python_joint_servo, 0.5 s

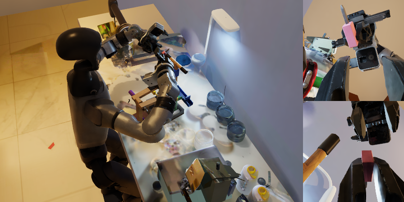R joints -87 -67 54 -9 -30 -30 2, 286 38 304, 27 95 -16, -60 30 74, 9. L joints -57 58 -13 18 -87 56 -71, 275 83 293, -7 -96 26, -82 20 53, 29. Camera -43 -771 1028, 22 63 -75, 94 -33 0
right.servo_j([-1.524, -1.170, 0.947, -0.161, -0.518, -0.523, 0.031])
right.gripper.move(0.009)
left.servo_j([-0.989, 1.018, -0.220, 0.310, -1.527, 0.985, -1.234])
left.gripper.move(0.029)

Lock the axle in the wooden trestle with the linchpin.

right.servo_j([-1.491, -1.249, 0.933, -0.267, -0.166, -0.400, 0.191])
right.gripper.move(0.000)
left.servo_j([-0.855, 1.045, -0.194, -0.099, -1.448, 0.860, -1.077])
left.gripper.move(0.038)
